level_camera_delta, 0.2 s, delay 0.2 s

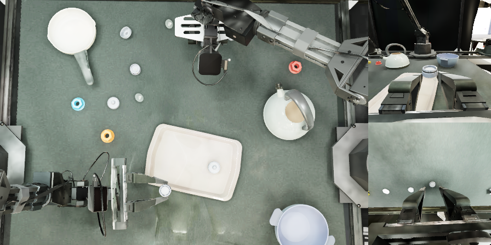R 79 827 301, 1 100 0, -100 1 0, 35. L -24 761 -62, 100 -8 0, 0 0 -100, 24. Camera 856, 3 99 11, 100 -3 0

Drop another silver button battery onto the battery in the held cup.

R500512500500500499501 L500500500500500500491
